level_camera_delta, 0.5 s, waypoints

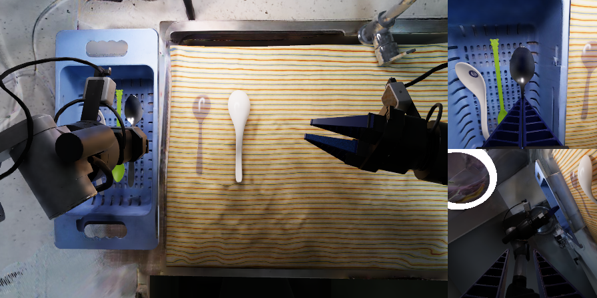R 96 680 52, -97 0 26, -13 87 -48, 36. L -213 836 51, 12 97 22, 99 -12 -4, 4. Camera 870, -5 100 4, 100 5 0

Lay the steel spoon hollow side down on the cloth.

R500500500500500500501 L541425506504498482496
